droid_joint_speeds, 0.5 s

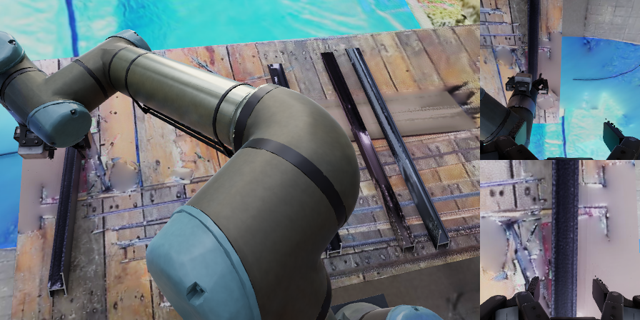R joints 128 -47 70 -114 -90 44, 513 256 51, 0 0 -100, 10 99 0, 63. L joints 71 -126 113 -104 -81 -15, 379 361 409, 47 2 -88, 0 100 2, 87. Camera 92 25 766, 42 -19 -89, -21 -97 11

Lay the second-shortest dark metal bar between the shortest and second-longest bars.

[0.00, 0.06, 0.03, -0.08, -0.01, 0.00, 0.73, 0.00, 0.00, 0.00, 0.00, 0.00, 0.00, 0.00]
